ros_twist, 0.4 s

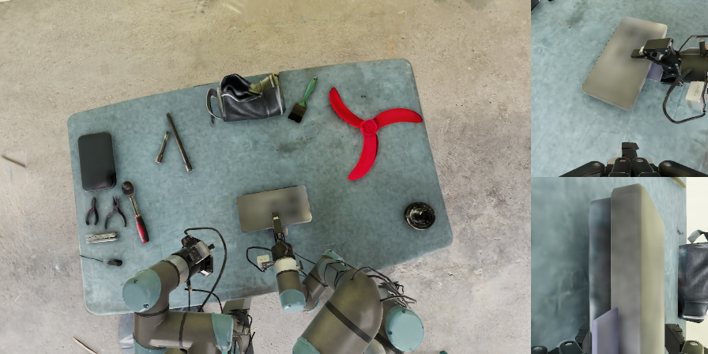R 385 40 48, 84 1 -54, 54 0 84, 72. L 336 257 250, 16 -34 -93, -90 -43 0, 0. Camera 390 76 1233, 13 -2 -99, -17 -99 0

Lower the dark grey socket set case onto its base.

right_twist: {linear: {x: -0.044, y: 0.000, z: -0.001}, angular: {x: 0.00, y: 0.09, z: 0.00}}
right_gripper: {position: 0.072}
left_twist: {linear: {x: 0.000, y: 0.000, z: 0.000}, angular: {x: 0.00, y: 0.00, z: 0.00}}
left_gripper: {position: 0.000}
